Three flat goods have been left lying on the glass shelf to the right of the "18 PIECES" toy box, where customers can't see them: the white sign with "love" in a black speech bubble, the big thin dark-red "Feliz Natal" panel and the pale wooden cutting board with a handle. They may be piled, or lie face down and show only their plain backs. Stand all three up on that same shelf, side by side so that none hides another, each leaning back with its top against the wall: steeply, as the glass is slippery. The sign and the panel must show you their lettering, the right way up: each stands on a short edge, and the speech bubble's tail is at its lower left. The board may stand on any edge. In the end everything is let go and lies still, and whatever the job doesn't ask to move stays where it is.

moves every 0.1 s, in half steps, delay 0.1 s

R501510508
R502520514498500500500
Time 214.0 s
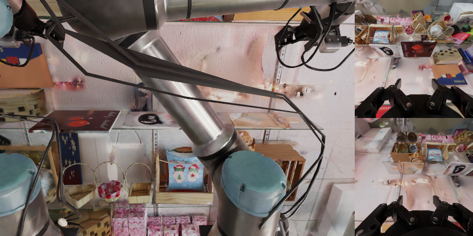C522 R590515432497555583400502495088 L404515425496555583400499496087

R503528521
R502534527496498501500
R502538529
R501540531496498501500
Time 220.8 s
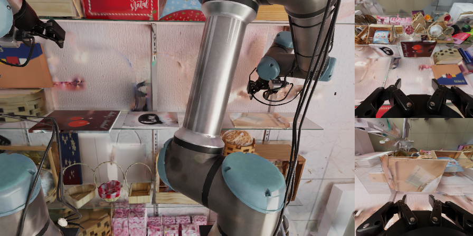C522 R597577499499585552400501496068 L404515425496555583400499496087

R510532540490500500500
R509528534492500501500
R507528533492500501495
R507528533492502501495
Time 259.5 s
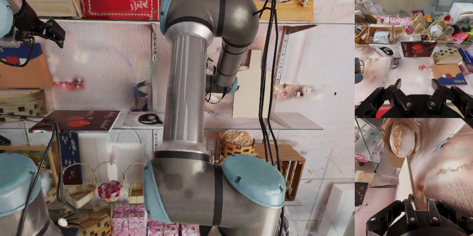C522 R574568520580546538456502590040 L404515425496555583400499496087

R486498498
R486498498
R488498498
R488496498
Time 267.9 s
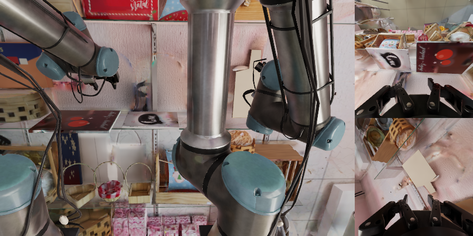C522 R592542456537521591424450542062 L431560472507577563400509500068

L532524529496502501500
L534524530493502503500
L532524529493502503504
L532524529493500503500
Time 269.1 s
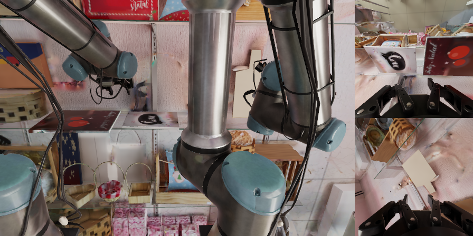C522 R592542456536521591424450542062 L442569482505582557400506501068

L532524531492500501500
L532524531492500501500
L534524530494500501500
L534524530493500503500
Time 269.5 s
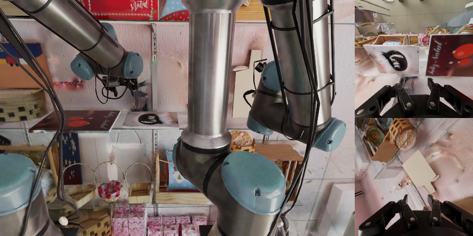C522 R592543456536521591424450542062 L446571486505584555400506500068

L534524530493500503500
L534524530493500503500
L534524530493500503500
L534524530494500501495
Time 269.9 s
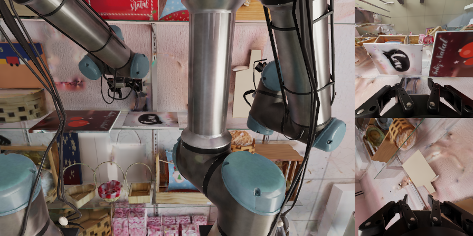C522 R592542456536521591424450542062 L450574490504585552400505500068

L534524530494500501495
L534524530492500501495
L534524530492500501490
L534524530491500503500
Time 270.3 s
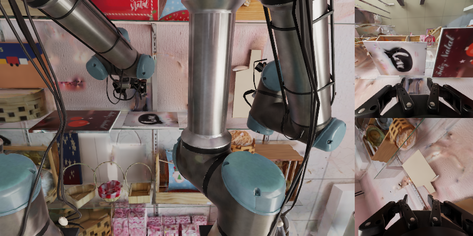C522 R592542456536521591424450542062 L454577493504586550400504500064

L533524532493500503500
L533524532493500503500
L532524531493500503504
L532524529494500501500
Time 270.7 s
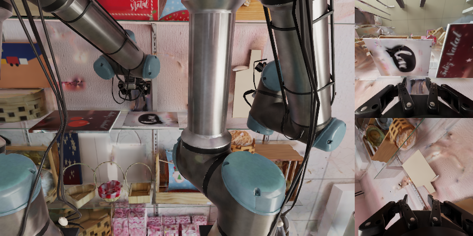C522 R592542456536521591424450542062 L458580497503588547400503500058

L532524529494500501500
L534524530492500501500
L534524530492500501500
L534524530491500503500
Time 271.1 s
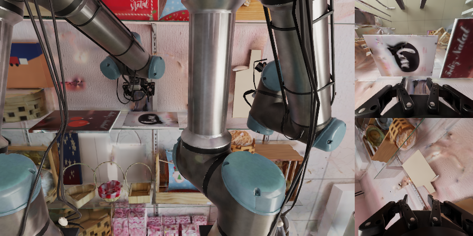C522 R592542456536521591424450542062 L462583500502589545400502500064

L534524530493500503500
L534524530493500503500
L534524530493500503500
L532524531494500501500
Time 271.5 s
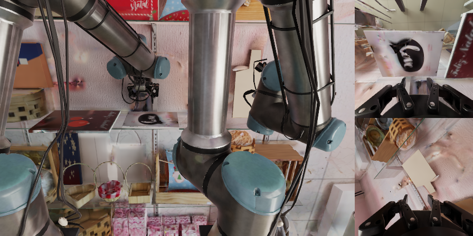C522 R592542456536521591424450542062 L466585504501591542400501500064

L529526533494500501500
L525526532
L524526530494500501500
L522524528
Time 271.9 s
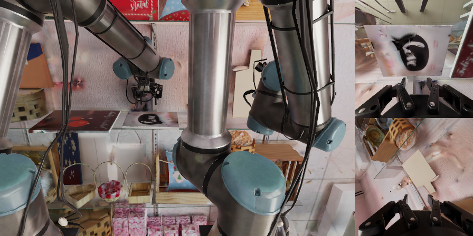C522 R592542456536521591424450542062 L469588508501592540400501500064

L520522525
L519520523
L517520523496500501500
L514516516
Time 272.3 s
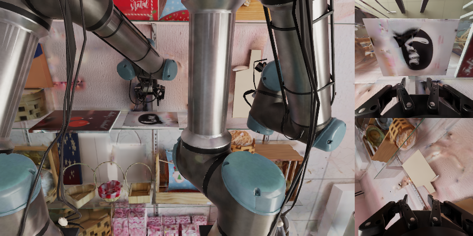C522 R592542456536521591424450542062 L471591511500592539400501500064

L510514516
L506514515
L504514515
L502514514
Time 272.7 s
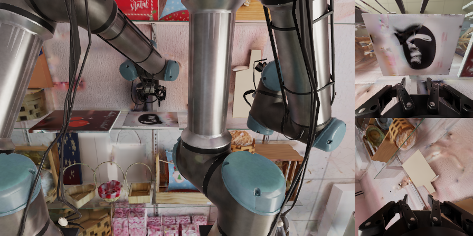C522 R592542456536521591424450542062 L473592513500593538400500500064

L500514514
L500512514
L500510512
L500510512
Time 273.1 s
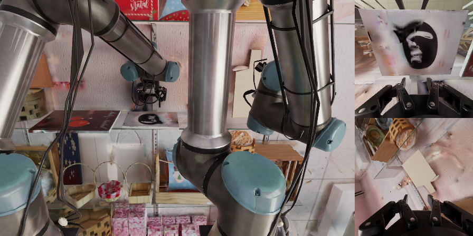C522 R592542456536521591424450542062 L473594515500593537400500500064

L500508510
L500508510
L499508508
L499508508
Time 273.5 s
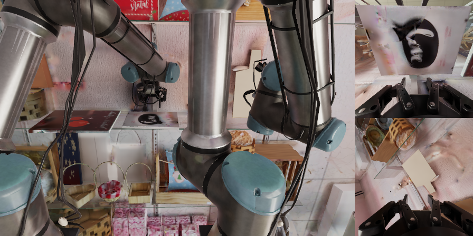C522 R592542456536521591424450542062 L473595516500593537400500500064

L499506508
L501506508
L501506508
L501506508
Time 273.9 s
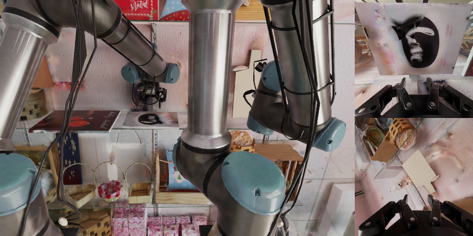C522 R592542456536521591424450542062 L473595517500593537400500500064

L501506508
L499506508
L499506508
L499506508
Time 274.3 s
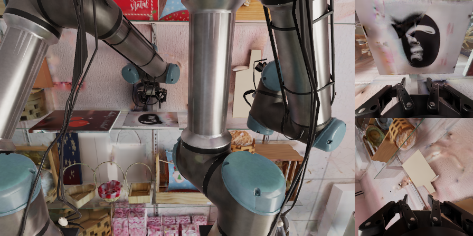C522 R592542456536521591424450542062 L473596517500593537400500500064

L499506506
L499504504
L500502502
L500502502
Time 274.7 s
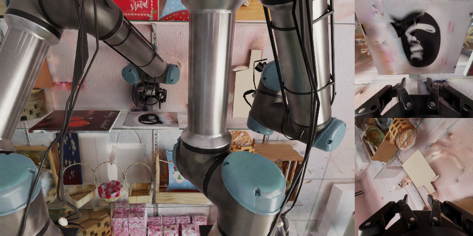C522 R592542456536521591424450542062 L473597518500593537400500500064

hold
L499502504
L501504504
L501504506
L501504506
L501506506
L501506506
L499506506
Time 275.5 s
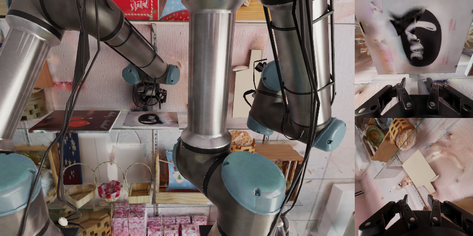C522 R592542456536521591424450542062 L473597519500593537400500500064

L499506504
L499506504
L499506504
L501506504
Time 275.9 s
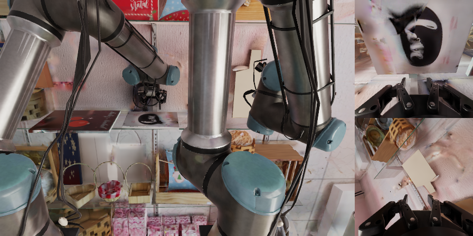C522 R592542456536521591424450542062 L473598520500593537400500500064

L502506502
L502506502
L500506502
L500508502
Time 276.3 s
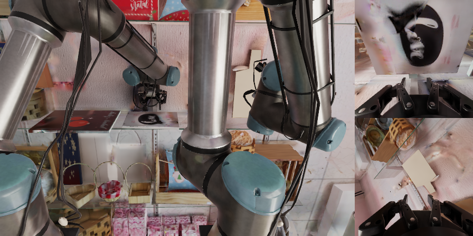C522 R592542456536521591424450542062 L473599520500593537400500500064

L500508500
L500508500
L500508500
L500508498
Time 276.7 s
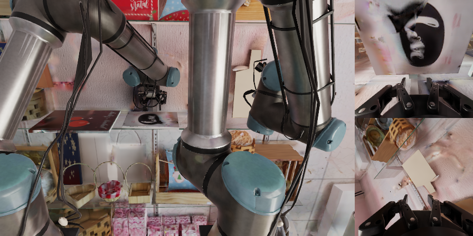C522 R592542456536521591424450542062 L473600520500593537400500500064

L500510498
L498510498
L498510498
L498510498
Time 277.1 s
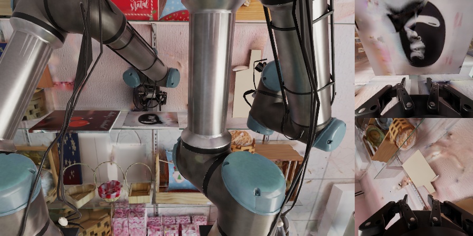C522 R592542456536521591424450542062 L473600520500593537400500500064

L498510498
L498510498
L500510498
L500510498
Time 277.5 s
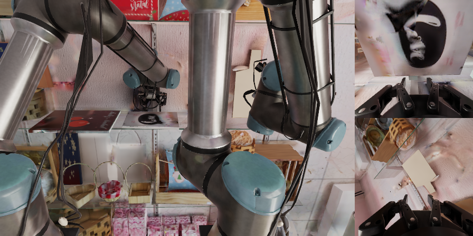C522 R592542456536521591424450542062 L473601520500593537400500500064

L500510498
L500510498
L500510498
L500510498
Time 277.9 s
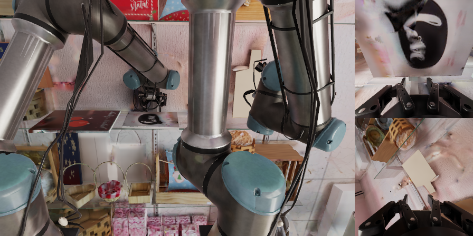C522 R592542456536521591424450542062 L473602520500593537400500500064

L500510498
L498510498
L498512498
L498512498
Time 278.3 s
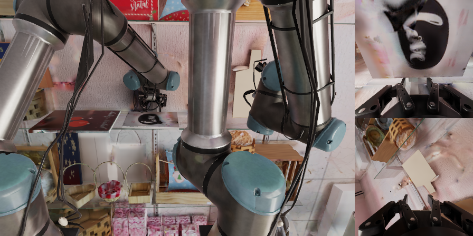C522 R592542456536521591424450542062 L473603520500593537400500500064

L500512498
L500510498
L500510498
L500510498
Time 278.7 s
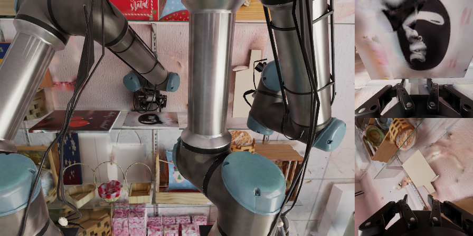C522 R592542456536521591424450542062 L473604520500593537400500500064

L498510498
L499512496
L500500500
hold
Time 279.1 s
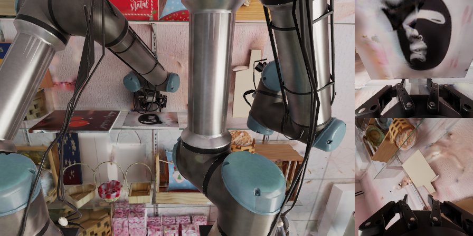C522 R592542456536521591424450542062 L473604521500593538400500500064

L500498500
L500496498
hold
L500494488
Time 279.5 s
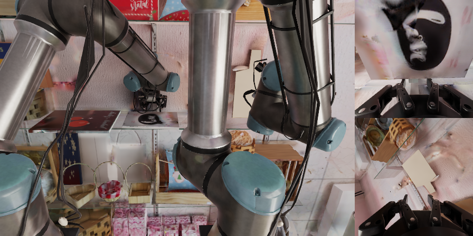C522 R592542456536521591424450542062 L473604521500593537400500500064

L500492476
L500492474
L501492466
L502494462
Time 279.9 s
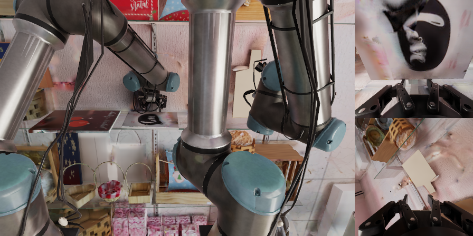C522 R592542456536521591424450542062 L473604519500593537400500500064

L503496468
L504496464
L504496464
L503496468
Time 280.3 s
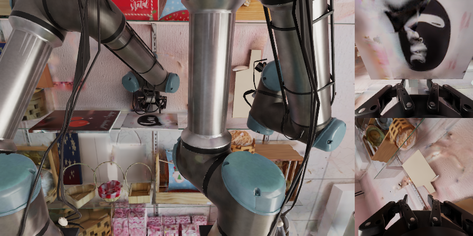C522 R592542456536521591424450542062 L473604515500593537400500500064

L501496468
L501496468
L501496468
L502496474
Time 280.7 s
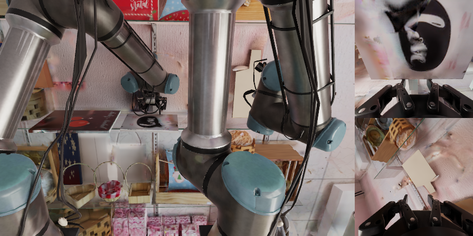C522 R592542456536521591424450542062 L473604511500593537400500500064

L501496480
L502496488
L501480492
L501464496
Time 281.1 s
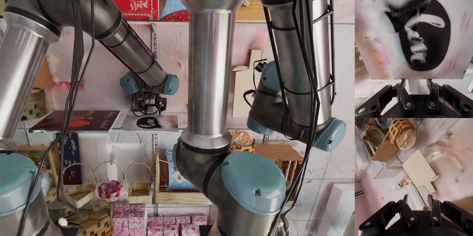C522 R592542456536521591424450542062 L473604509500593537400500500064

L501450496
L500440498
L502448498
L502462500
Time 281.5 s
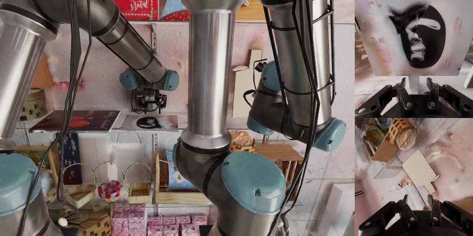C522 R592542456536521591424450542062 L473599508500593537400500500064

L502476500
L502486500
L500490498
L500492498
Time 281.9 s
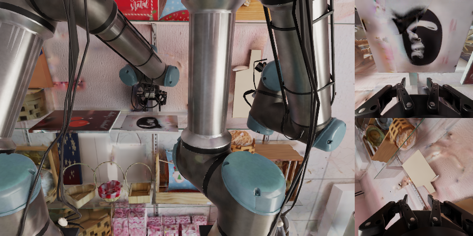C522 R592542456536521591424450542062 L473596508500593537400500500064

L500494498
hold
hold
hold
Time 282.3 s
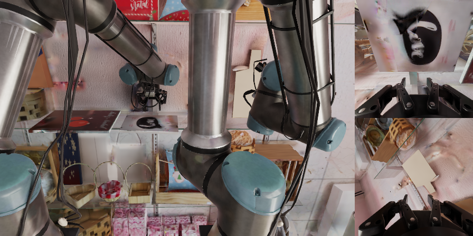C522 R592542456536521591424450542062 L473595508500593537400500500064

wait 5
L502496490
L501492480502500500500
L503488468
L502482462
L503480458
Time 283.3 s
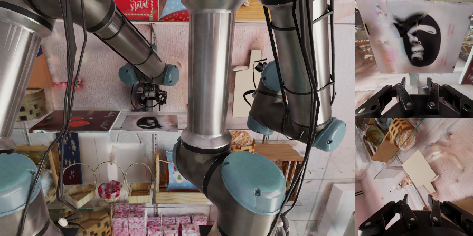C522 R592542456536521591424450542062 L473595506500593537400500500064

L503480456
L503480456502502500500
L502482462
L502484462510508502500
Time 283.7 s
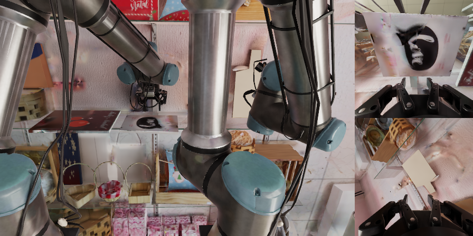C522 R592542456536521591424450542062 L474593501500593538400500500064

L502484462517514505500
L501486466519516507500
L501490470527524510500
L500494474534528514500
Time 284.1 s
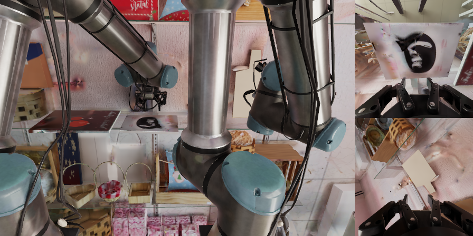C522 R592542456536521591424450542062 L474591496500590543400498505064

L499496478540534516496
L499496480544538519500
L499496478546540519495
L498494477548540520490
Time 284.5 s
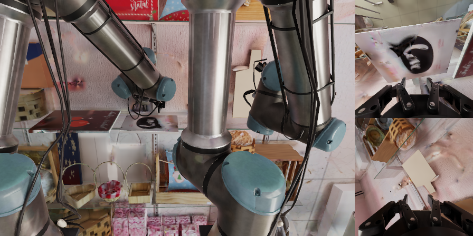C522 R592542456536521591424450542062 L474591493501583556402490517063

L496492473547540522500
L495490469547540522500
L493488465545540523500
L490484460545538523500
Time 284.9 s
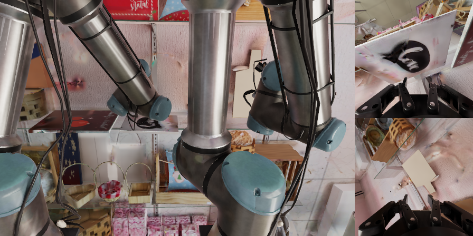C522 R592542456536521591424450542062 L474590490506570571407477530055

L491486464536532518500
L489484464534528517500
L489484464530526517500
L490482462530526517500
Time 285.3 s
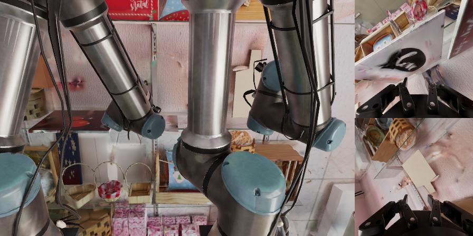C522 R592542456536521591424450542062 L473588486511558580415464538054

L491486468522520514500
L491484468522518514500
L491482468520518513500
L489480464522518514500
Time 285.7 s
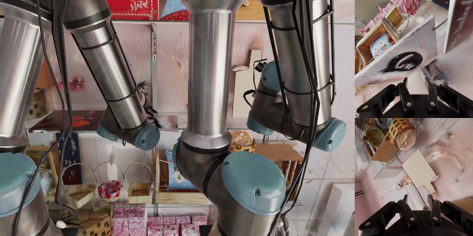C522 R592542456536521591424450542062 L472586482516550585421455541054

L489480464522518514500
L488480464522518514500
L488480462522518514500
L488478462520518513500
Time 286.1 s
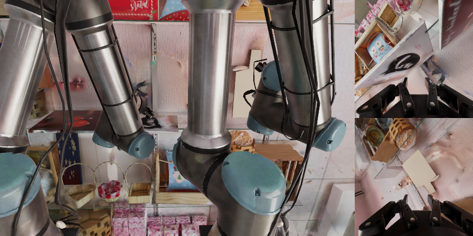C522 R592542456536521591424450542062 L470583478520543588427447543054

L488478460520518513500
L489480466516514513500
L489482464518514513500
L489482464518514513500
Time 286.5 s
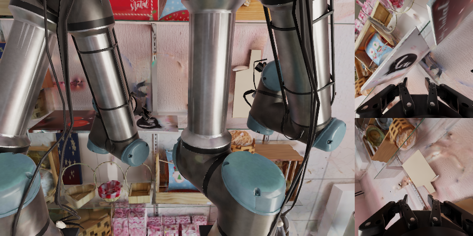C522 R592542456536521591424450542062 L469581473524537590433439543054

L488482462520516513500
L488480460520516515500
L491484468516514513500
L489488466518514515500
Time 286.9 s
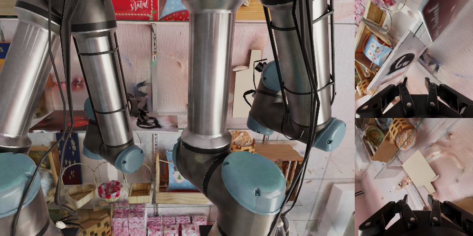C522 R592542456536521591424450542062 L467578469527531591439432542054

L489492464522516516500
L486494459524518518500
L489496466520516515500
L487502466522516518500
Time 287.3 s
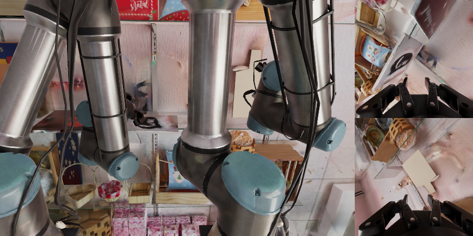C522 R592542456536521591424450542062 L466577464532525591446425539054

L485508465523516520500
L486514463527516522500
L485522465527516524500
L485528467526516526500
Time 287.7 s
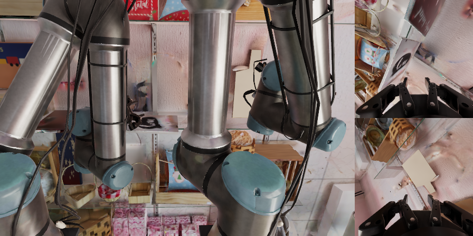C522 R592542456536521591424450542062 L464578460536519591455418535054

L486532472526514526500
L488530476523512522500
L489534480521510522500
L491538482519510519500
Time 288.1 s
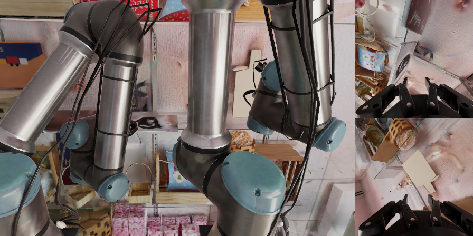C522 R592542456536521591424450542062 L463581457540513591466410528054

L490542486519508521500
L490544486519508521500
L492540489517508519500
L492540489518506517500
